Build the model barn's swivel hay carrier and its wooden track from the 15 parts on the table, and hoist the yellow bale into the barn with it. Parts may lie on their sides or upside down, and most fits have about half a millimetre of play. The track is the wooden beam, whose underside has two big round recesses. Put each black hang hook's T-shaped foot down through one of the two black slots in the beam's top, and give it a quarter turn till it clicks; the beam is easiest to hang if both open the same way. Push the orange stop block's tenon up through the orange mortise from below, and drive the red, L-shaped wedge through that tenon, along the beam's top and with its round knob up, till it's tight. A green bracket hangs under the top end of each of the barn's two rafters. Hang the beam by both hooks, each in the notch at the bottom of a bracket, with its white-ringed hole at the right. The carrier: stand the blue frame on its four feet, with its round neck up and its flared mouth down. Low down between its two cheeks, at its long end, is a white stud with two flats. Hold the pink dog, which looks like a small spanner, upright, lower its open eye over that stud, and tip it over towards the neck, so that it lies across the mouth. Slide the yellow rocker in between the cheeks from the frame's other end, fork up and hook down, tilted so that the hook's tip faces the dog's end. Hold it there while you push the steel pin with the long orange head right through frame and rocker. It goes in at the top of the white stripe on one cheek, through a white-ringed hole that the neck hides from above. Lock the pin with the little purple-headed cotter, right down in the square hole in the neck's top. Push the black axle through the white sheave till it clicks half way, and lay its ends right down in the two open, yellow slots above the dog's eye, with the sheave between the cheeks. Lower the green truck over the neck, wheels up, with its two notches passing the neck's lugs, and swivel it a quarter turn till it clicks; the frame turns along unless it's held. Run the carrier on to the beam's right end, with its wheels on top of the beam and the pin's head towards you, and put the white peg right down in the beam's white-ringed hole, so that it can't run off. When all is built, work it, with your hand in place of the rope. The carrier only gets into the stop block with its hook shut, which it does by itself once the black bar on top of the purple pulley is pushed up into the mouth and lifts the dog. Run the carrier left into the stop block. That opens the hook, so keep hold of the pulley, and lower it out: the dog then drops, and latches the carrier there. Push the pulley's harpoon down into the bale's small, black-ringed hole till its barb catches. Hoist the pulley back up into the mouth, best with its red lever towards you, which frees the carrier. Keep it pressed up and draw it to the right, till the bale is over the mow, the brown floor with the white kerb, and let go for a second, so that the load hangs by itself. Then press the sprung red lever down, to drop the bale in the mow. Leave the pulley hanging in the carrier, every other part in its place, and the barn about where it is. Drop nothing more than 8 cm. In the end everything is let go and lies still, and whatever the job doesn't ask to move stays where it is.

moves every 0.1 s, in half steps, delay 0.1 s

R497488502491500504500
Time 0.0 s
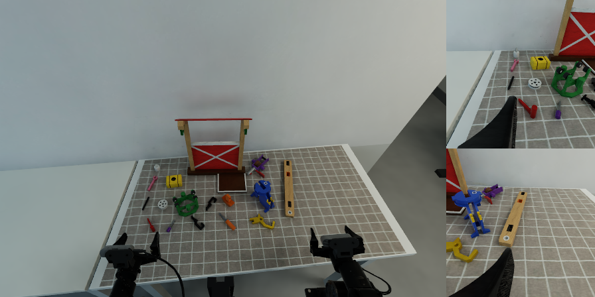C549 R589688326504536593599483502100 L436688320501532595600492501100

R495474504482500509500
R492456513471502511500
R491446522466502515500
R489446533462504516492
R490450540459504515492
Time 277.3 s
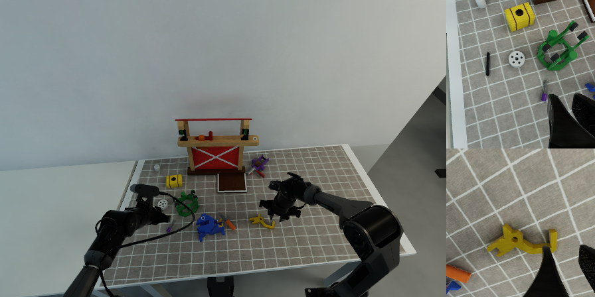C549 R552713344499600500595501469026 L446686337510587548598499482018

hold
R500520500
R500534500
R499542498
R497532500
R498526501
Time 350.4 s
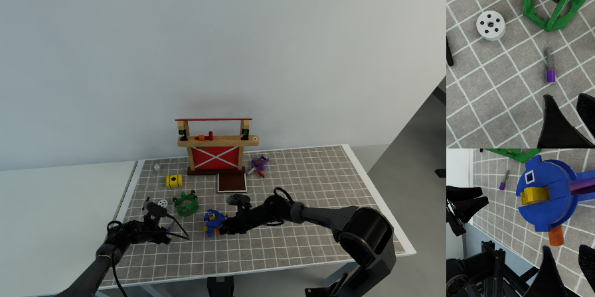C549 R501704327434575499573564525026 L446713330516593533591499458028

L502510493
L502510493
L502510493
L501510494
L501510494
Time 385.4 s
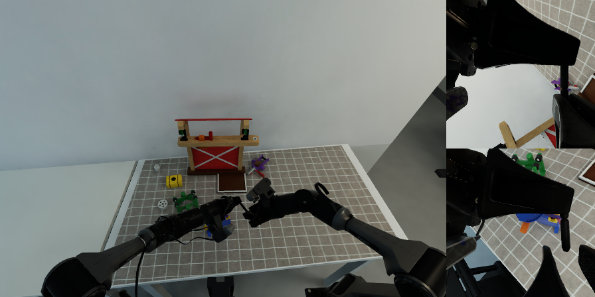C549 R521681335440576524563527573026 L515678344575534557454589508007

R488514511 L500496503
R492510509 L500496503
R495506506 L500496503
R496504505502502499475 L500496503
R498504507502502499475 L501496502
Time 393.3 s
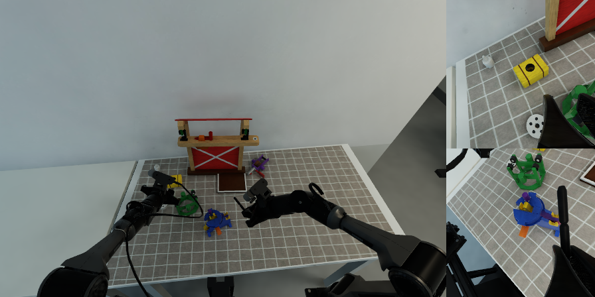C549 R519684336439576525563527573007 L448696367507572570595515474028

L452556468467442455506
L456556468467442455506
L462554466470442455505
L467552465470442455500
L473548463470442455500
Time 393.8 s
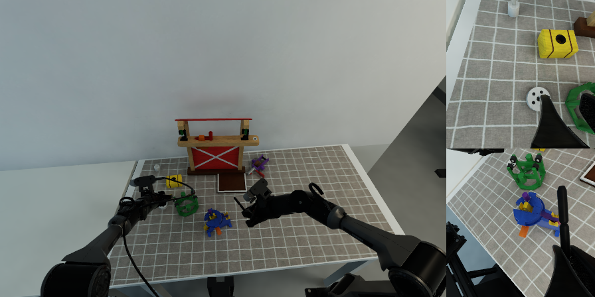C549 R519684336439576525563527573007 L439704362505581558597483516034

L477546462468444454500
L483544463470444453505
L487542462473444453505
L494538465473444453505
L498534467472444451500
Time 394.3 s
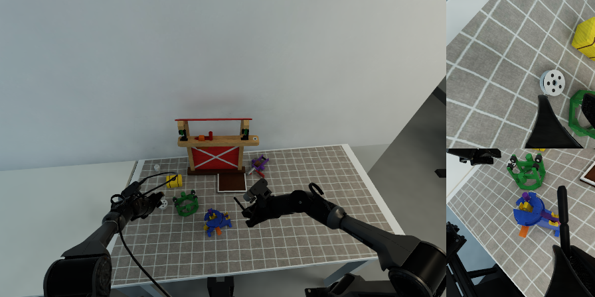C549 R519684336439576525563527573007 L434710357511587548573460556040

L500532470473444450500
L503528470473446450500
L507522475475446449506
L509520478475446449506
L511514482476446448506
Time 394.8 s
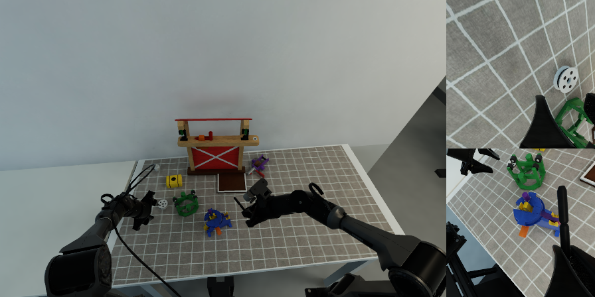C549 R519684336439576525563527573007 L432714354522588542528453584045

L512512486475448446500
L513508491477448445505
L514504495478448444500
L512500499478448444505
L511496504480448443500
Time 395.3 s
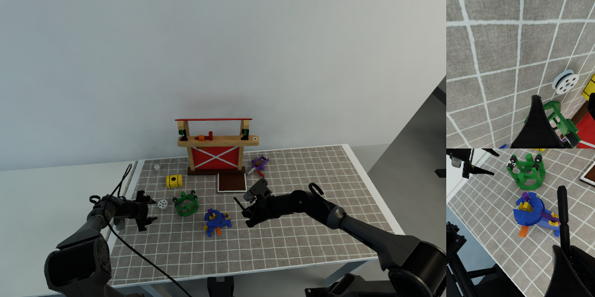C549 R519684336439576525563527573007 L432714354535583544477462590053

L508494511483450443500
L506494515483452443500
L504496519485458446500
L503498520489462451500
L509508523492472462500
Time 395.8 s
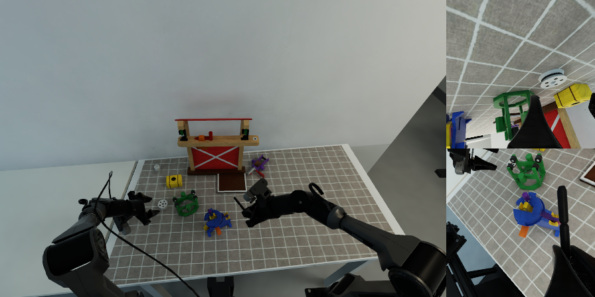C549 R519684336439576525563527573007 L430713358545573552437485576055

L516518525495480469500
L516516515496490481500
L514512505496498488500
L510508497498502494500
L509508496
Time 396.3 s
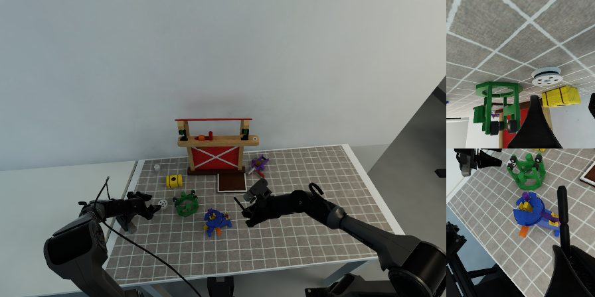C549 R519684336439576525563527573007 L431714362548567557425497567055

L511506494498504497500
L510508493498504497500
L510508493498504497500
L510508493498504497500
L510508493498504497500
L510508493498504497500
L510506493
L508504494
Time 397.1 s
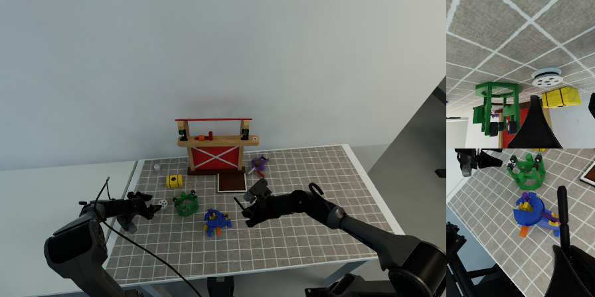C549 R519684336439576525563527573007 L431715362548567556425498566055

L508502494
L508502494
L508502494
L508500494
L506500495
L505502496
L505502496
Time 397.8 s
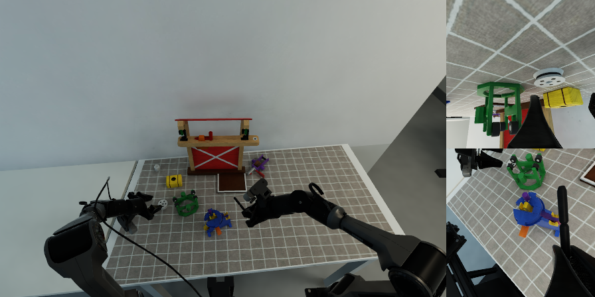C549 R519684336439576525563527573007 L431715362549567556426498567055

L503502498
L503502498
L503500498
L503500498
L503500498
hold
L512512506
L518522514
L520528517500502500500
L510524517
L505520516
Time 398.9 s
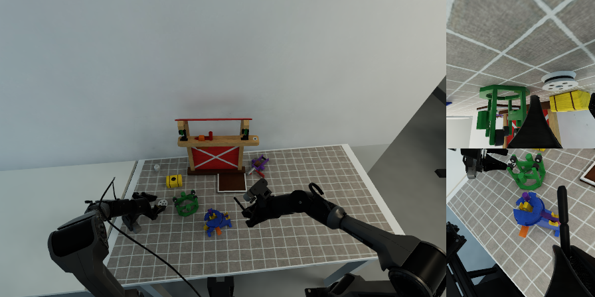C549 R519684336439576525563527573007 L435718364551567554427500569055

L502516516
L502516516
L501512514
L499512516
L499512516
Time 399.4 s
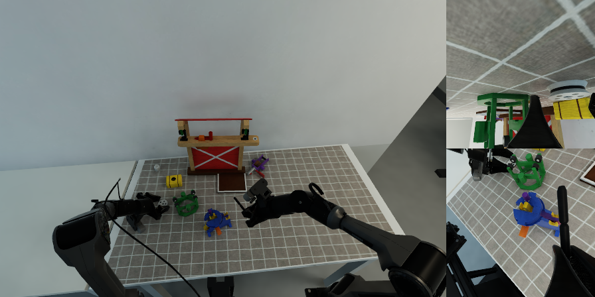C549 R519684336439576525563527573007 L437721365551567554427500569055

L499510516
L495506514
L493502510
L492500509501500502460
L492498509501500502460
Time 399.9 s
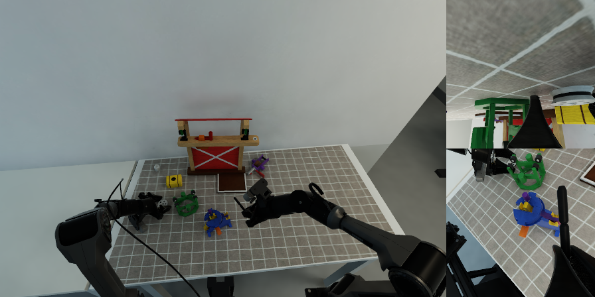C549 R519684336439576525563527573007 L438723366551567554427500569048

L492498506501500502460
L492498503501500502461
L494500502501500502461
L495500504501500502461
L495498504
L494498502
L492498503
L494500502
L494498502
L494498502
L494498502
L495500504
L495498504
L495498504
L495498504
L495500504
L495498504
L496500501
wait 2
R500502497512492493495 L497472500
R502504496526484488495 L499446498
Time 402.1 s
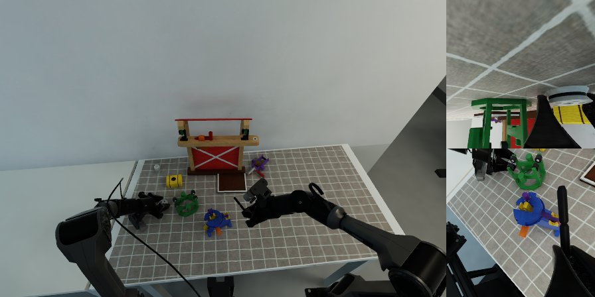C549 R519684336440576525563527573007 L438723367551567554428500569040

R503510500543474481495 L511420492503510508490
R500512507555468477495 L523402483509520513490
R498514514561464475495 L538408467515536524490
R494512519564462475495 L553420454519548533490
R488508521565462477495 L556436448523556538490
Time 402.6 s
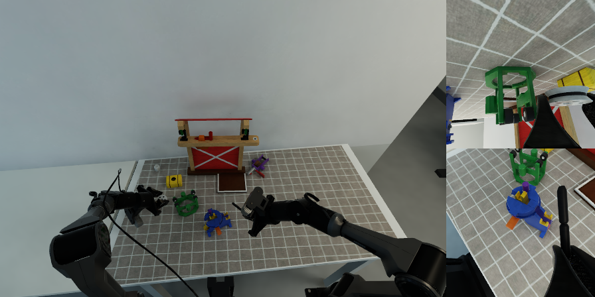C549 R520687337445575536548494587007 L441709364552569551437490577040

R481504521565460480495 L554446448525558541490
R474500519566458481495 L549458449527560540490
R469500515563456481495 L548466447528560539490
R460502510561454482495 L544474448528560539490
R455504503561454485495 L542476449530560537490
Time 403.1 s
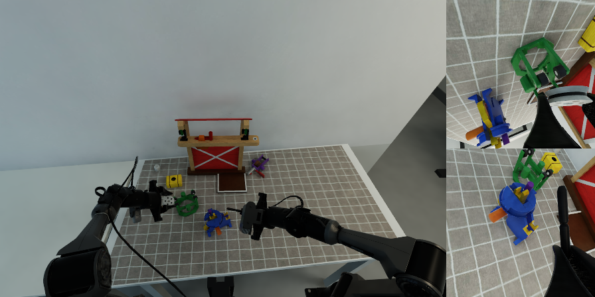C549 R517687340442564550518451585007 L452698356552574543478463590040

R450506497558452487495 L539480452530562537490
R448506491556450488495 L537482455532562536490
R447508485550452490495 L535484457532562536490
R447510479545454494495 L535486457533562535490
R455512479535462497495 L534486458535560534490
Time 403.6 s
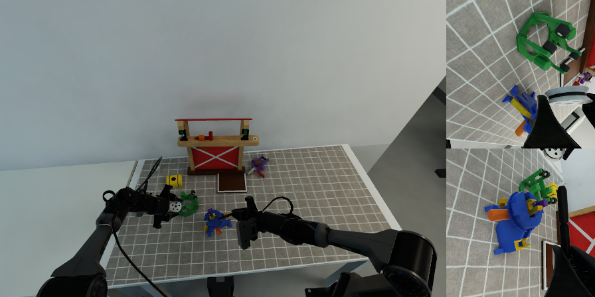C549 R508688340430551550486422561007 L462693347551578536528445579040

R462514479528468497495 L532488459535562534490
R474510485517478500495 L530488463537562533490
R483506490508488501495 L529488469538560531490
R488504494501494502495 L529488471539560529490
R492504496 L528490474540560528490
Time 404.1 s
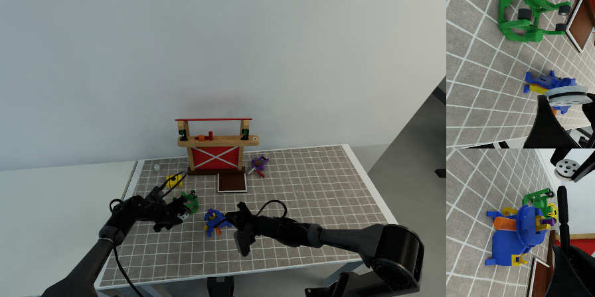C549 R503689337423546545476414545007 L470691338549581531568442545040

R493504498 L528490474542562526490
R493504498 L529490476542562526490
R494504499 L531490475542562526490
R494504499 L532490476542562524490
R494504499 L532490476544562522490
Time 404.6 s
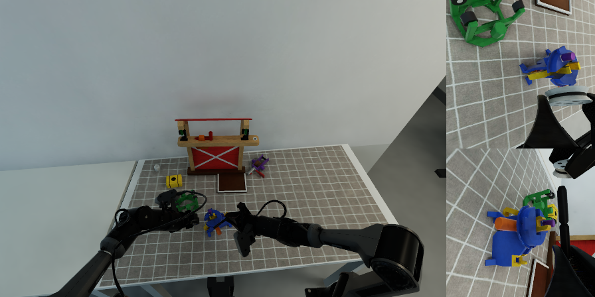C549 R503689337423546544475414545007 L478690330549583529587451495040

R494502499 L532490476544562522490
R494504499 L535490477544560520490
R494504499 L536490478543560518490
R494502499 L535492479541554515490
R494502499 L533492483537550513490
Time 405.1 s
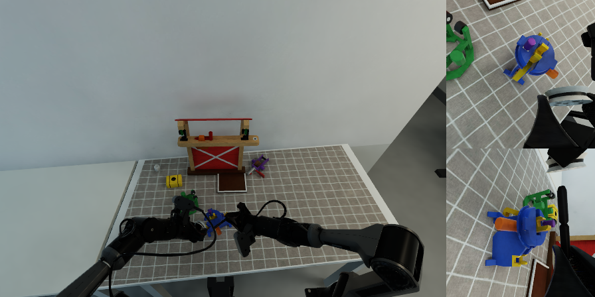C549 R503689337423546544475414545007 L485690323550582527579470447040

R494502499 L528492487532540509490
R494504499 L526492491528534507490
R493502498 L518492497520520503490
R494502499 L508492501513508501490
R496502501 L502494503508500497490
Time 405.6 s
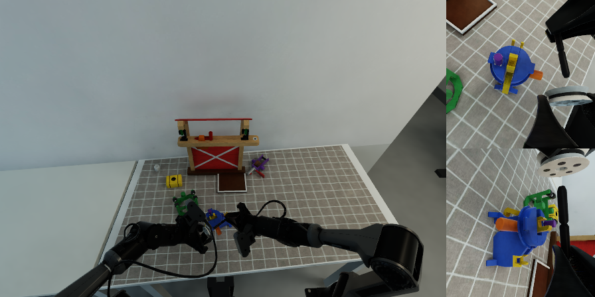C549 R503689337423546544475414545007 L490690319552581526563484424040

R496500501 L499494506506498498490
R494500499 L499494506506498498490
R494500499 L500492507505498496490
R496500501 L500492507505498496490
R496500501 L499492506506498498490
R494500499 L501492504505498496490
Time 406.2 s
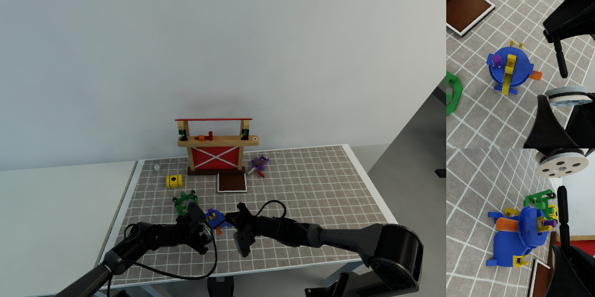C549 R503689337423546544475414545007 L490690319552581526562485423040

R494500499 L499492506505498496490
R496500501 L499492506505498496490
R494500499 L499492506505496496490
R494500499 L501494504505496496490
R496500501 L499494506503496498490
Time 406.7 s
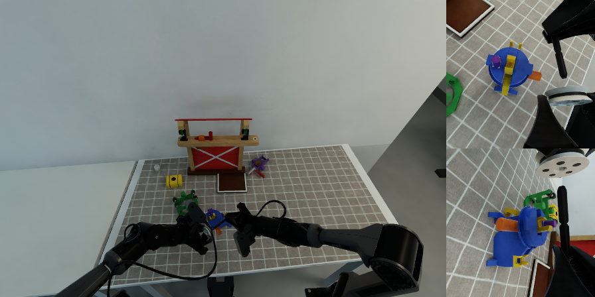C549 R503689337423546544475414545007 L491690319552581526562485423040

R496500501 L498492507503496498490
R496500501 L499492506505496496490
R494500499 L499492506505498496490
R494500499 L499492506
R496500501 L499492506
R496500501 L499494506
R496500501 L501494504
R494500499 L499494506
R494500499 L499494506
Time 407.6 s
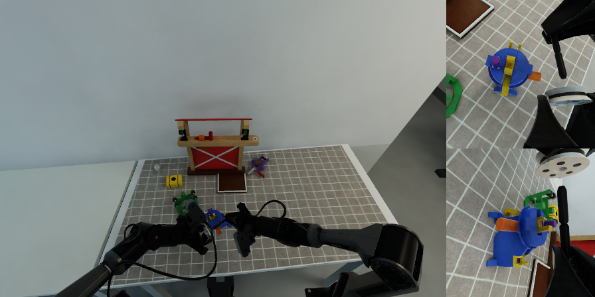C549 R503689337423546544475415545007 L491690319552581526562486423040

R496500501 L499494506
R496500501 L499494506
R496500501 L502496506503494498490
R496500501 L504500509502492496490
R496500501 L506500511502490496490
R496498501 L510502510502492496490
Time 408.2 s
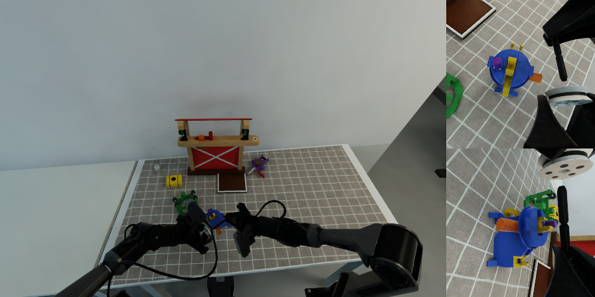C549 R503690337423546544475415545007 L491690320553580528563485424040

R496498501 L510504510502492496490
R496498501 L510506510500494497490
R496498501 L509504513
R496498501 L509502513502496499490
R496498501 L511498512
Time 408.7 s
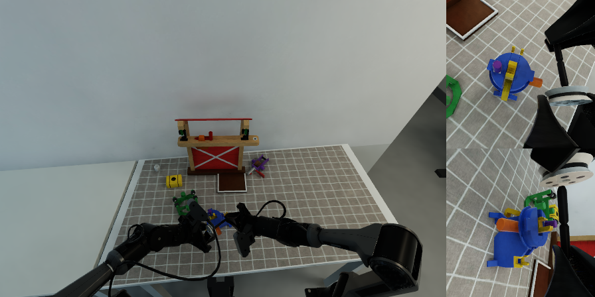C549 R503690337423546544475415546007 L493690321553579529565484426040

R496498501 L511494512
R496498501 L507494512
L503494515
L502496516
L502498516
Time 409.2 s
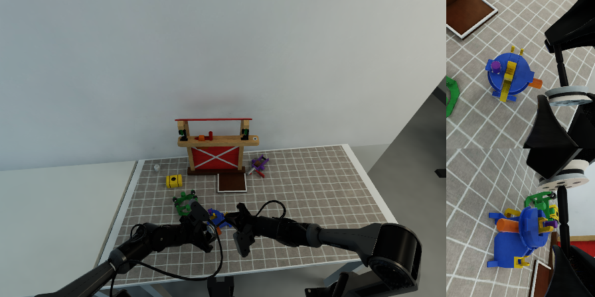C549 R503690337423546544475415546007 L494691321553580529565484426040

L507498512
L509498508
L510494507
L510492507
L509492513
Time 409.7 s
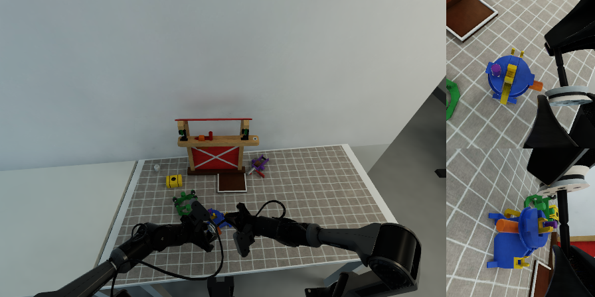C549 R502690337423546544475415546007 L494691322553579530565484426040

L510492520
L509492518
L511494519
L517494517
L517494517
